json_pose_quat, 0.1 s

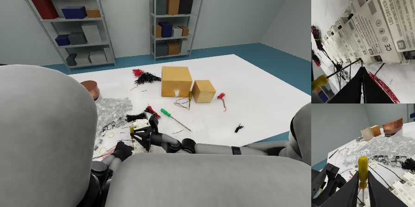R 306 161 109, 22 98 -2, 91 -21 -37, 17. L 254 185 41, 59 -14 -80, -72 35 -59, 1. Base. Camera 61 58 573, 69 1 -73, 2 -100 1
{"right": {"position": [0.306, 0.161, 0.109], "rotation": [0.532, -0.631, -0.333, -0.456], "gripper": 0.017}, "left": {"position": [0.254, 0.185, 0.041], "rotation": [0.218, -0.520, 0.793, -0.230], "gripper": 0.001}, "base": [0.000, 0.000, 0.000]}

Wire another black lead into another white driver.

{"right": {"gripper": 0.000}, "left": {"position": [0.255, 0.185, 0.039], "rotation": [0.221, -0.519, 0.792, -0.233], "gripper": 0.000}}
